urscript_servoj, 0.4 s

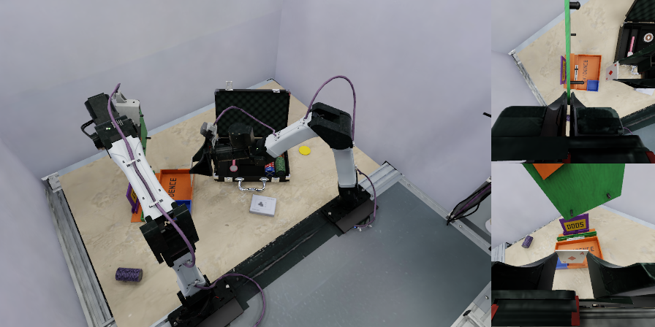R joints 44 110 62 40 -14 10, 366 110 174, 53 84 -13, 82 -54 -21, 62. L joints -1 96 113 -67 14 27, 399 273 313, 61 -25 -75, -50 -86 -12, 5. Camera -248 336 980, 50 -36 -78, -58 -82 1
servoj([0.7697, 1.9150, 1.0872, 0.7054, -0.2501, 0.1769]) # right
rq_move(70) # right
servoj([-0.0190, 1.6818, 1.9745, -1.1692, 0.2471, 0.4672]) # left
rq_move(240) # left

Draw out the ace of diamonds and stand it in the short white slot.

servoj([0.8500, 1.9974, 1.1318, 0.7330, -0.1381, -0.0477]) # right
rq_move(122) # right
servoj([0.0590, 1.6637, 1.8570, -1.2645, 0.2716, 0.5748]) # left
rq_move(255) # left
